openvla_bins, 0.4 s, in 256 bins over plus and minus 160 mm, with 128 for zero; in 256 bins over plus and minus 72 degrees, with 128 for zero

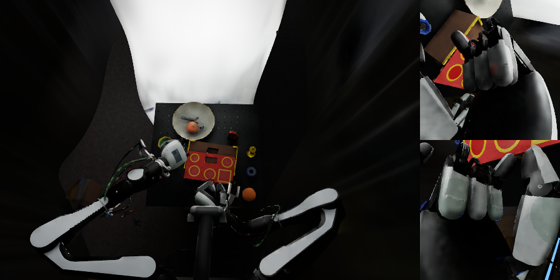R 23 180 1093, 15 -18 97, 96 27 -10, 9, tips 41 88 66, 43 57 73, 23 76 1, 39 72 -12, 53 71 -25. L -168 63 1108, -4 33 94, 82 -53 22, 40, tips 33 -105 77, 36 -43 85, 15 -76 10, 30 -76 -4, 44 -76 -15. Camera 1184, 1 -37 -93

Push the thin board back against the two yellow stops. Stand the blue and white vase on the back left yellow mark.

123 139 137 118 129 130 0 128 124 127 128 132 126 128 128 128 128 128 128 128 128 128 130 128 154 105 143 119 130 128 128 128 128 129 128 128 128 128 128 128 128 128 128 128
